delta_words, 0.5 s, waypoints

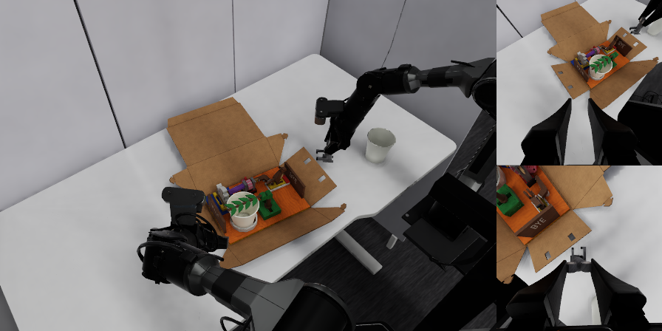R 219 783 735, -32 95 2, 15 3 99, 39. L -102 708 422, 9 77 64, 99 0 -14, 26. Camera 879, 0 76 64, 100 0 0

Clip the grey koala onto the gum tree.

R left 91 up 40 near 84 tipaway 2 ccw 26 tipleft 2 close 39 L right 0 tipaway 0 open 1
